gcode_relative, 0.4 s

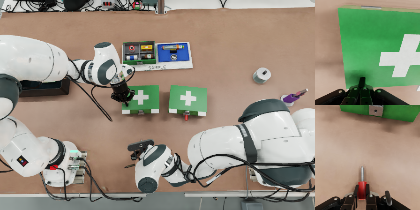R 29 111 15, 48 12 -87, 25 -97 0, 16. L 256 199 88, -38 -15 -91, 9 -99 13, 0. Camera -99 25 1034, 35 1 -94, 0 -100 -1

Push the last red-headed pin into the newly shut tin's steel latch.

T1 G91 G1 X-0.2 Y-0.1 Z9.1 A0.0 B0.0 C0.0 S0.0
